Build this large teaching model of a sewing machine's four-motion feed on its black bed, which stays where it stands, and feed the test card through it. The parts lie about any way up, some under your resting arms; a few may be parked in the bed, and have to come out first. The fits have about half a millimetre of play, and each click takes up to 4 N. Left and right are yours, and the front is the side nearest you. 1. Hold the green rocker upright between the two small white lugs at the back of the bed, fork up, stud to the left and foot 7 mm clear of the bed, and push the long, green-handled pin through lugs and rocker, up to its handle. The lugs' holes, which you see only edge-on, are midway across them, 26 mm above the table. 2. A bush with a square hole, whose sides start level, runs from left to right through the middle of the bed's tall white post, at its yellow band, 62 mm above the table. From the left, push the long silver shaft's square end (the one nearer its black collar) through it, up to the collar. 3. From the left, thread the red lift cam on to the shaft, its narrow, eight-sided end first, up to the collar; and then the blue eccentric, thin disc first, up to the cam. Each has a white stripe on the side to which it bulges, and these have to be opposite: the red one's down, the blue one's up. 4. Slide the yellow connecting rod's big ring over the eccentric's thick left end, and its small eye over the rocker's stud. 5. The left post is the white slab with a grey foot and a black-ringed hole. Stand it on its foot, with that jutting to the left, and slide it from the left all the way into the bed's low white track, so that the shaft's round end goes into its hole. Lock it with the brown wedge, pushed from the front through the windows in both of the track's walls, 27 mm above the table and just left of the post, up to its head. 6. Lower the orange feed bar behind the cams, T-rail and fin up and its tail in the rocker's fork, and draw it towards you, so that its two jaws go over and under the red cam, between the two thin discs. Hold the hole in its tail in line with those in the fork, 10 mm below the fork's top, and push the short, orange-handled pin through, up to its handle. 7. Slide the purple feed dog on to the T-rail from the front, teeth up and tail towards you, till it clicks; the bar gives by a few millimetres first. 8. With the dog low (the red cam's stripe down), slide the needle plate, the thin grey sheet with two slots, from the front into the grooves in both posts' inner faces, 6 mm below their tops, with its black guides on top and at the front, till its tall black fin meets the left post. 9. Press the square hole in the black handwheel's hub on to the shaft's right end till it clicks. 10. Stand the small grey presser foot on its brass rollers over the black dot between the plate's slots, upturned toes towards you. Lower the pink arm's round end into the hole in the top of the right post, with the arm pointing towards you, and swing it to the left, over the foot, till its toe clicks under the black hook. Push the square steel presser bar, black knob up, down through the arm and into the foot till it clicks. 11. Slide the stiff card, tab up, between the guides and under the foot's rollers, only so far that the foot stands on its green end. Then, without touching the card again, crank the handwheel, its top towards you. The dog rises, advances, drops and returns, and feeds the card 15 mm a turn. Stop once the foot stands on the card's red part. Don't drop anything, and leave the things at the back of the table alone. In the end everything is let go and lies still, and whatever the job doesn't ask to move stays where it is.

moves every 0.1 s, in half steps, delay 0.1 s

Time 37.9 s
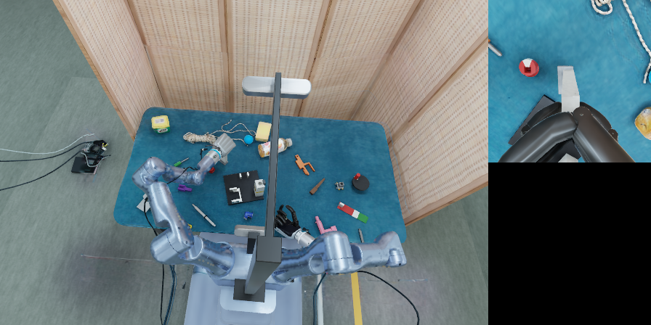C562 R546789351516474595448579531023e618728289 L477791424501600503563497578017e428703351

L509528535498486498490
L507532514498494498490
L504526502
L504514498
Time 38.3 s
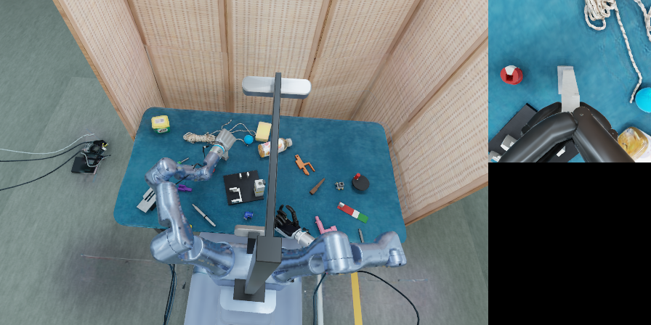C562 R546789351516474595448579531023e618728289 L478796428501600503558497582017e434707353

L504504498
L504500500
L504500500
L504500500
L504500500
L504500500
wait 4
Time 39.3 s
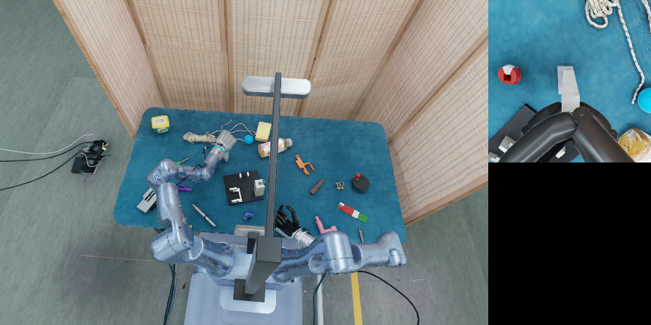C562 R546789351516474595448579531023e618728289 L478797428502600502558497582017e434709352

L504504500
L506510498
L504510498500500498490
L502510500
L498512500
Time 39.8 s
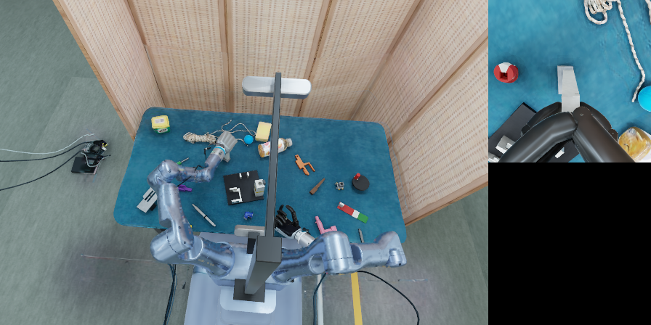C562 R546789351516474595448579531023e618728289 L479798428503600503558496582017e435710352

L500510498
L498508498
L498508500
L498508498
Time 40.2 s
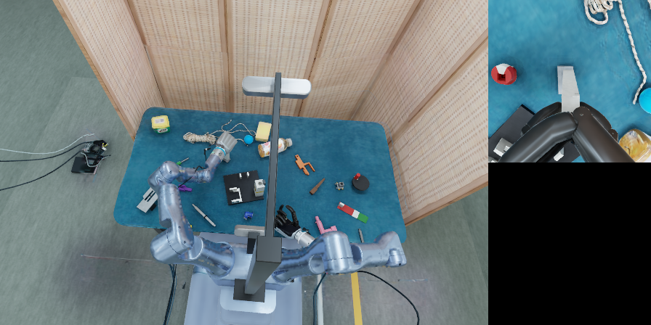C562 R546789351516474595448579531023e618728289 L479800428503600502558496582017e435712352

L498508498
L498506500
L498506500
L498506498
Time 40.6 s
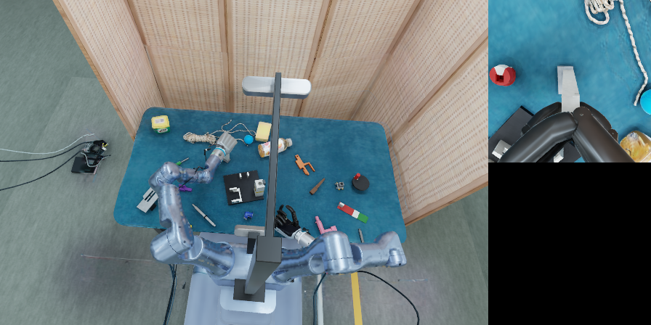C562 R546789351516474595448579531023e618728289 L479801428503600502558496582017e436713352

L498506498
L498506498
L498504498
hold
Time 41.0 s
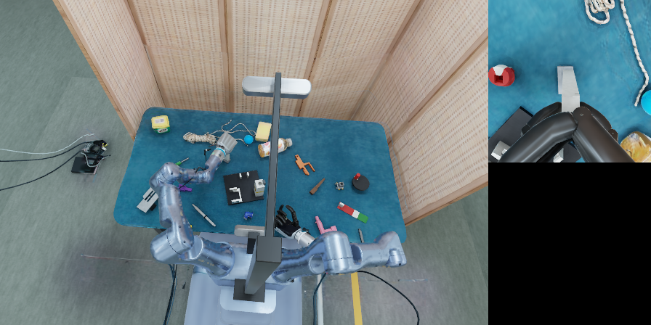C562 R546789351516474595448579531023e618728289 L479802428503600502558496582017e436714352

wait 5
L500502500500500500514
L500502500500500500514
L500502500500500500510
hold
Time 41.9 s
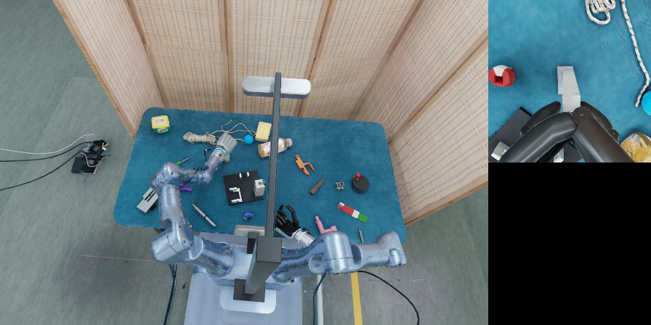C562 R546789351516474595448579531023e618728289 L479802428503600503558496582021e436714352

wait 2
L500494498
L500486498
L498472498
L498462498
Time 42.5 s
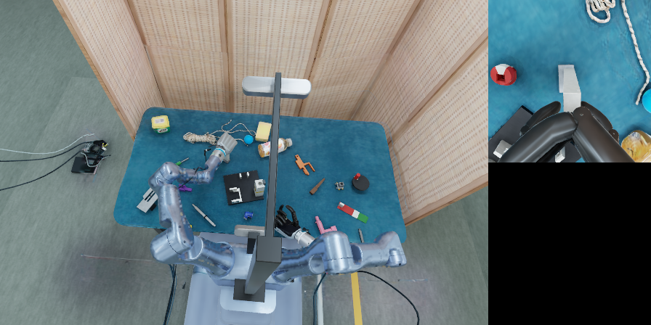C562 R546789351516474595448579531023e618728289 L479800427502600502558497581021e435711352

L498458498
L498458498
L498468498
L500478500
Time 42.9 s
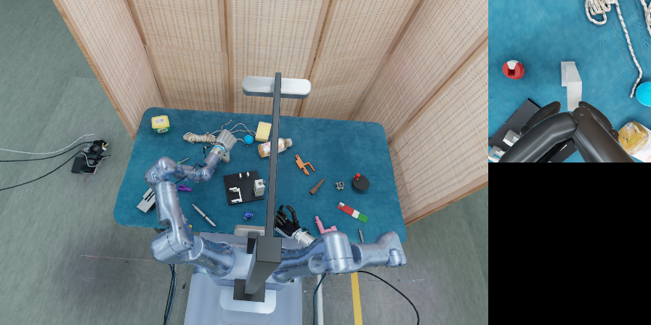C562 R546789351516474595448579531023e618728289 L479792427502600503558496581021e433705353

L500490500
L500496500
hold
hold
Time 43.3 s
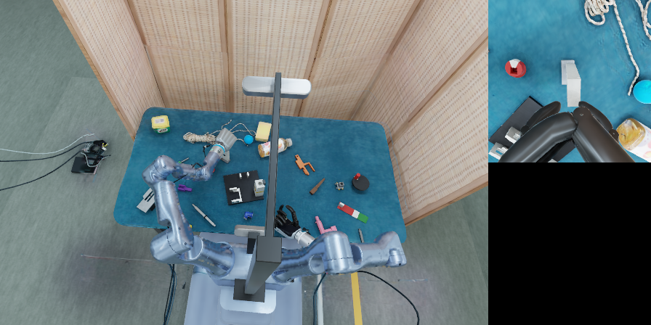C562 R546789351516474595448579531023e618728289 L479791427502600503558496581022e433704353

R505496518495508512500
R511490533488518523500
R514480553484528531500 L521486488503500484517
R517476563479536538500 L542472477508500467517
R517476567477538542500 L564460465512502453510
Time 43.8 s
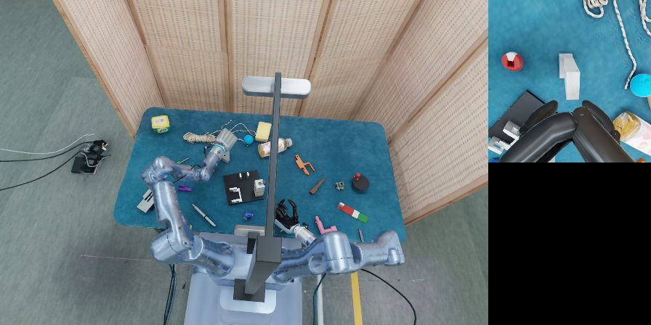C562 R549786359535488593438572532023e617728291 L482789425511599504557491582032e431705352

R519478569475538544500 L579454454516504443500
R519476569475538544500 L590456439514506443500
R519476569473538544500 L593460429512506445500
R519478567473538544500 L590474417509506455500
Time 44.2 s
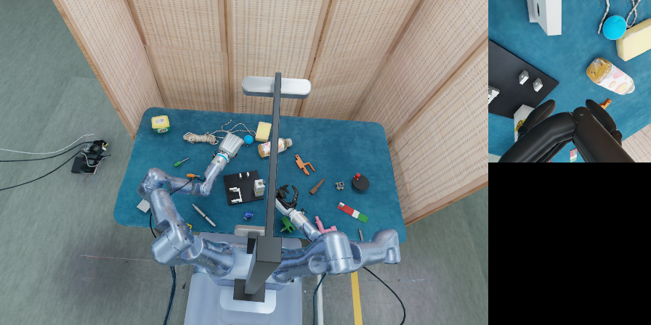C562 R553781373558519579428557540023e616730293 L498780415549586512549462578036e425717346

R519478567475538544500 L585486409505506465500
R524478558478538548500 L583498399500508472500
R530480550478536550500 L579504398496510478500
R537482541480532550500 L574512394495510486500
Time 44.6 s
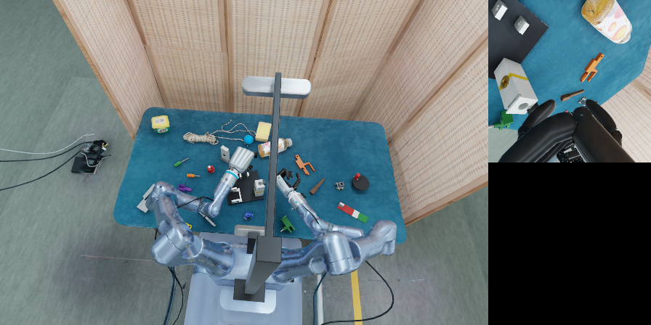C562 R558777386564553555424539551023e615729299 L515778396568572511541449575036e429731340

R541480537484530551500 L570518394493512490500
R547484516488524555500 L570528394488516495500
R556486500492522557500 L566534397484520497500
R571492481498518556500 L565546401474528502500
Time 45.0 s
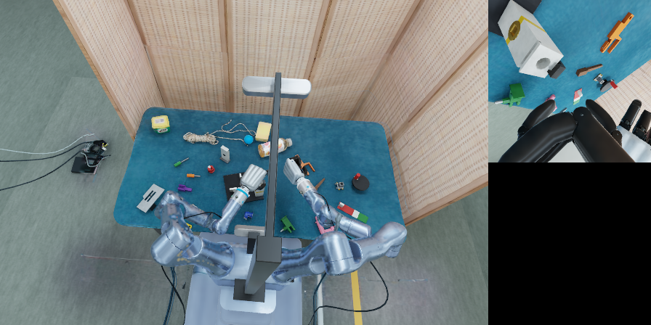C562 R568773391542584534425511565023e616728290 L530783373573568497547453575036e436738337

R574494468502514558500 L561560407466534507500
R582502448508510558500 L546572424461540513500
R551500460509506533500 L521546462477524510500
R554504448511506537500 L516548475477524512500
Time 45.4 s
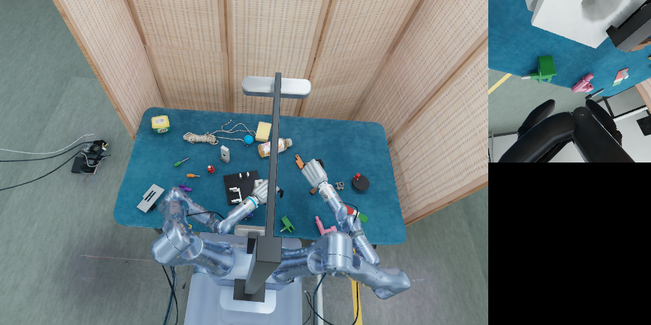C562 R581772385514593535431483571023e609736265 L540794358566568467565472571036e439736340

R563500437516504551500 L527564462469530512500e533464536
R587502427516510557500 L525576460471532516500e542472529
R564494439518506551500 L520564466483522511500
R556494448515504545500 L518552473492514507500
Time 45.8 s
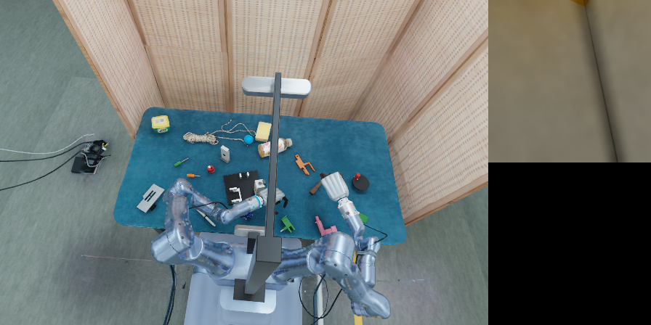C562 R595774372484588544445455570023e595744253 L544807352552564443578491562036e444732345

R543494459513502535500 L516536477498508502500
R536494467510502527500 L511526483
R520496478507500519500 L505512490
R515496487505502512500e514494505 L502504496
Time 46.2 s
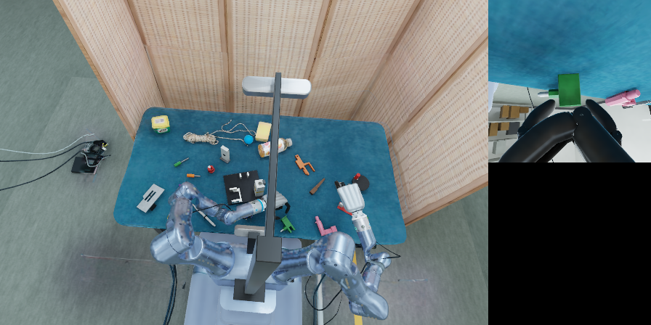C562 R604774363464578551461437567023e594744254 L547813348549563440581493558036e448735343

R506496494502500506500e512492501
hold
hold
hold
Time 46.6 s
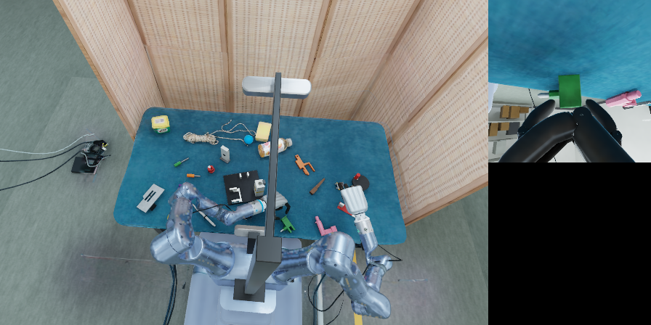C562 R605773362462576552463436567023e596744254 L547814348549563440581493558036e448735343

hold
L504504496
L505508492
L505506492
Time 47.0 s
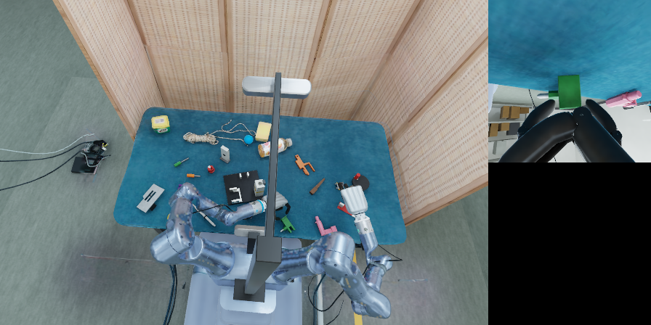C562 R605773362462576552462436567023e596743254 L548814347548563440581493558036e449736342

L506506494
L506508494
L505508492
L505508492
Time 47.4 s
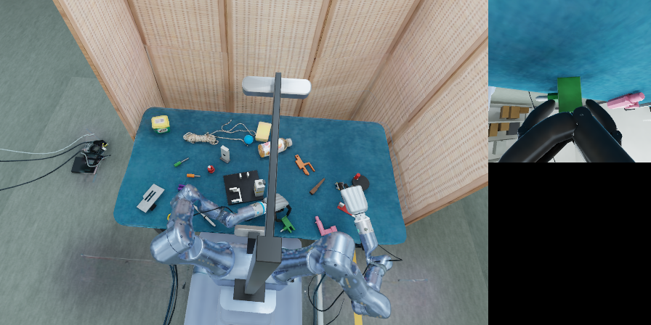C562 R605773362462576552462436567023e596743254 L549815346549563440581493558036e450737341

L505508492
L505508492
L505508492e518500501
L506510494e520500500
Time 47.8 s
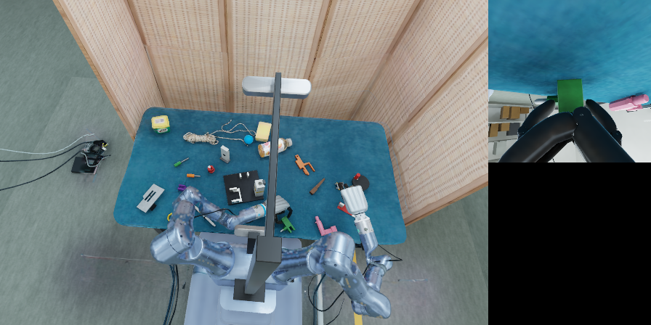C562 R605773362462576552462436567023e596743254 L550817344548563440581493558036e452738340

L506510494
L506508494
L506506494
L502504498
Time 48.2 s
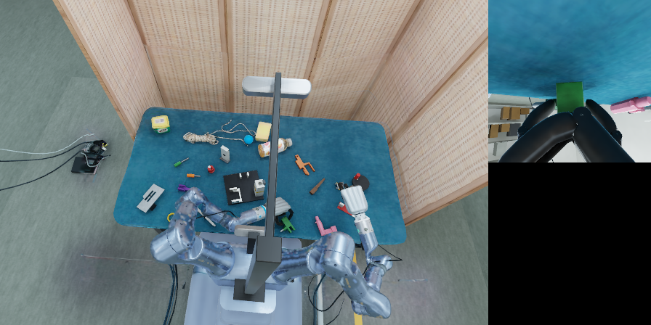C562 R605773362462576552462436567023e596743254 L551819342548563440581493558036e454739340

L500504500
L500502500500498500461
L500502500498500500461
L500502500498500500476
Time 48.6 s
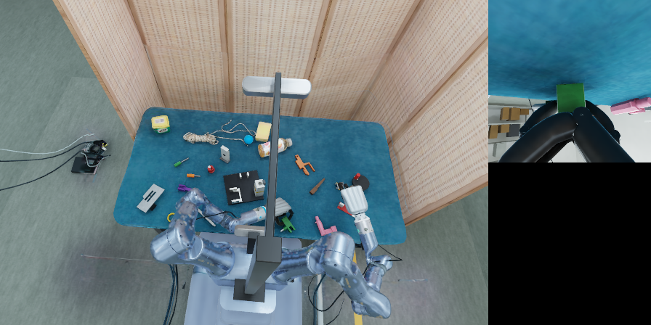C562 R605773362462576552462436567023e596743254 L551819342549563440581493558027e455739339

L498500502500500500476
L498500502500500500476
hold
hold
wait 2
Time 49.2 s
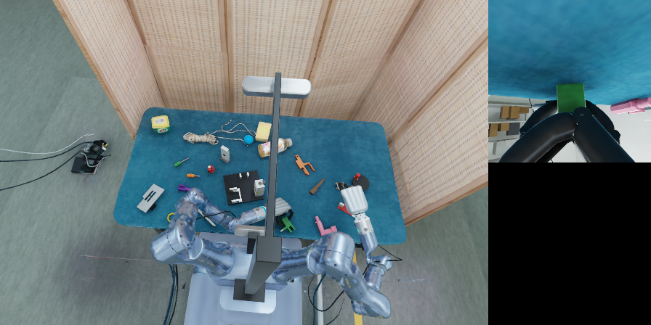C562 R605773362462576552462436567023e596743254 L551819342549563439581493558027e454738340

R476488504502492504506 L498474500
R450478506503486510506 L498450502
R418462508505478514500 L485420519491498491490
R404458507503472516500 L466404533487498485490
R398456508503470516500e521488506 L450402550487498483490
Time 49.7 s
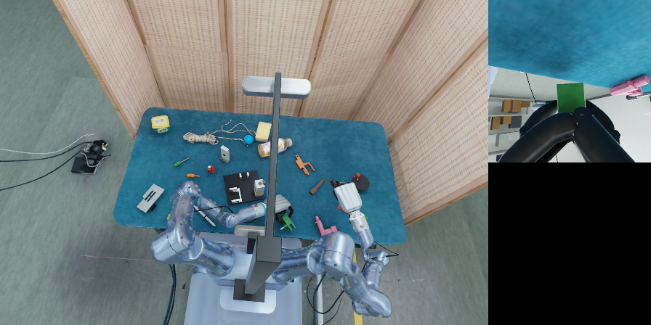C562 R593767363449571548460431560025e596743254 L549807343550559437581493558027e448732344

R394454510505470518500 L446402550483500481490
R392454510505470520500 L438408555485502481490
R392452510505470518500 L436410557484502479490
R392452510505470518500 L434414557486504479490
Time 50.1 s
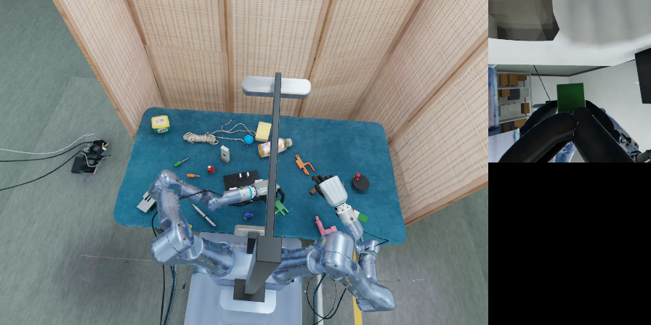C562 R571758365431562537457424549026e600743258 L538787353559539429579490560027e432719348

R392452510504470520500e519506545 L434416557489504481490
R394456510503470518500e518506553 L436418553489504483490
R396458510505470518500 L440418553489502481490
R406466509505476516500 L447426546491502483490
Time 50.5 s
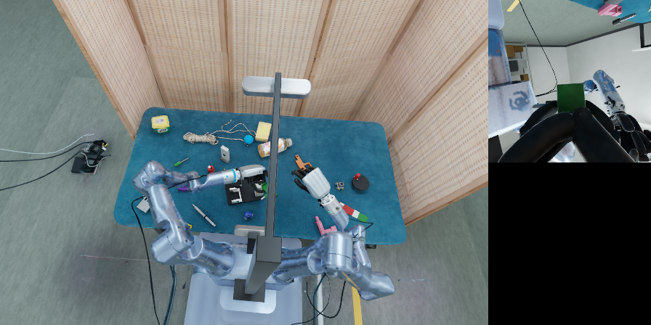C562 R549749367417551522459417537026e602744267 L524769365563518425578487562027e425705349

R414474508503480512500 L455436538491502485490
R432488507501488508500 L466448529493502486490
R444498506500492506500e496506532 L472458524493502488490
R462506505e502502524 L481470513495502492490
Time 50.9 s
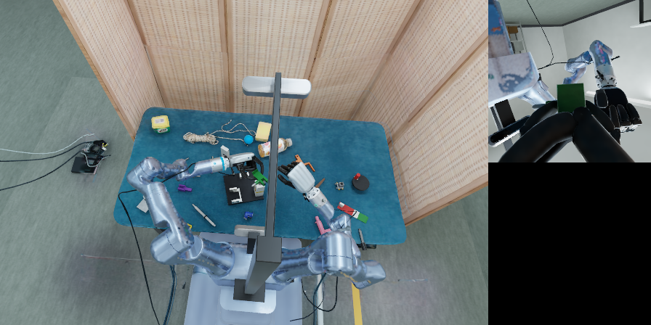C562 R533744368411544512461413530026e600748275 L516757372564505423576483563027e423700349

R476508504 L487478509500502496490
R490506503 L494488502
R496502500 L500496502
hold
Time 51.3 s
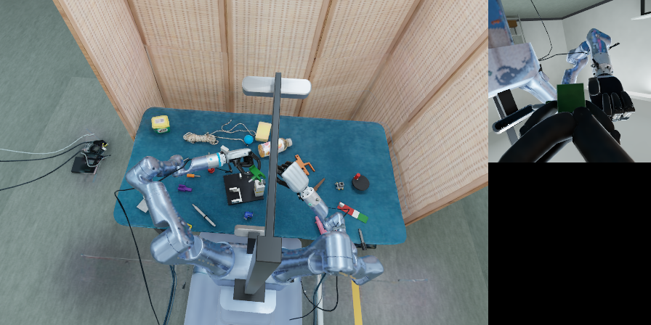C562 R528745369410543510462413530026e599749278 L513753374564502423576482562028e423699349

L502498498
L502498498
L502498496
L502498498
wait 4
R496502500
R492504503
R490506503
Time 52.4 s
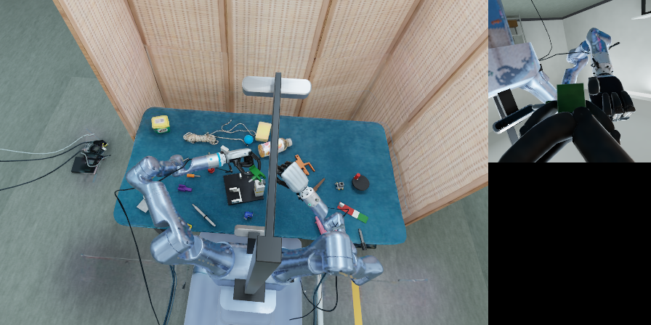C562 R528746369410543511462413530026e599749278 L513753374563502423576482562028e423699349

R488508503498502500500
R488506503
R488506501e507496508
R488506501500502500500e509494509
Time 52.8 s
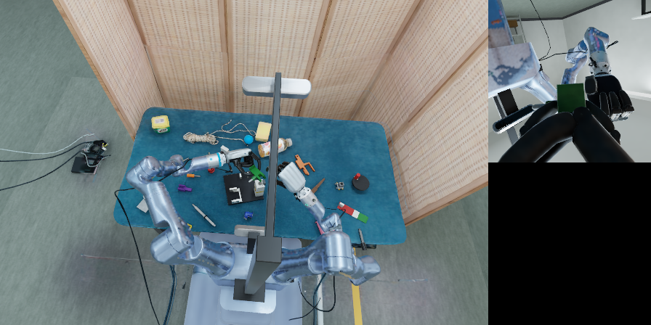C562 R525747370411543512462413531026e598750278 L513753374563502423576482562028e423699349

R490506501
R490504503
R488504503
R488506503
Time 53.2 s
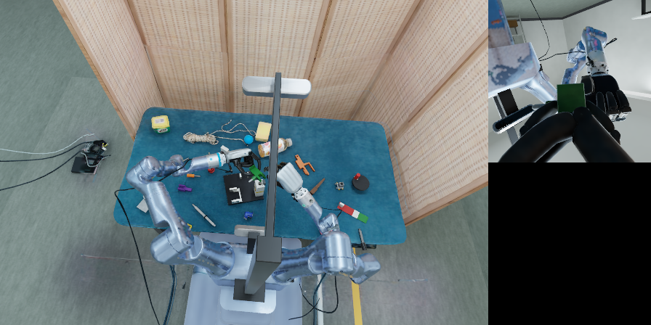C562 R523748370411543512462413531026e598750279 L513753374563502423576482562028e423699349

R488508503498502500500
R486508503e507496512
R490504501e511492515
R492504501
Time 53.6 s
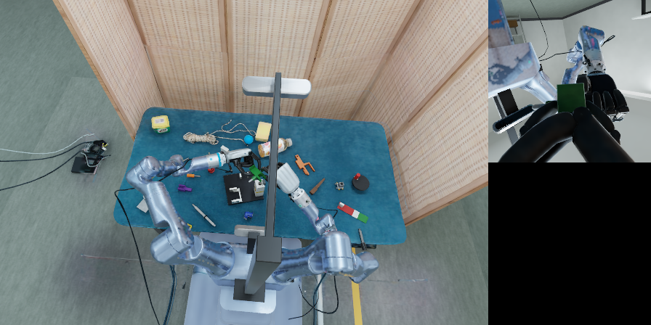C562 R521749370411543513463413532026e597750281 L513753374563502423576482562028e423699349

R490506503
R488506503
R490504501
R492506501e505496514
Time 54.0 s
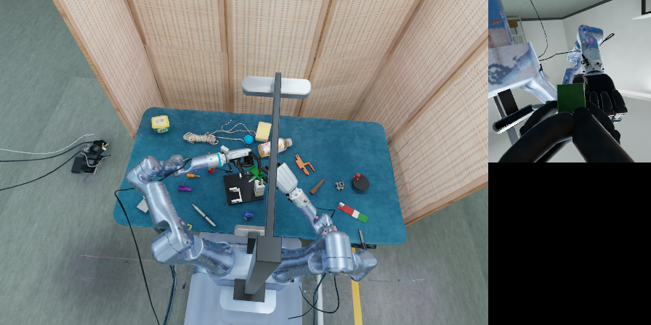C562 R519750370411543513463413532026e597750282 L513753374563502423576482562028e423699349

R494504502e509494515
R496502500
R500500500500500500471
R500500500500500500471
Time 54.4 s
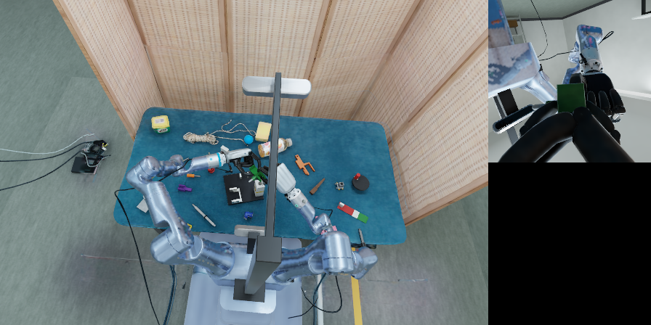C562 R518751371411543513463413532020e598750284 L513753374563502423576482562028e423699349

R502500502500500500489
R502500502500500500489
R502500502500500500489
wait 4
L500500500500500500514
L500500500500500500514
L500500500500500500510
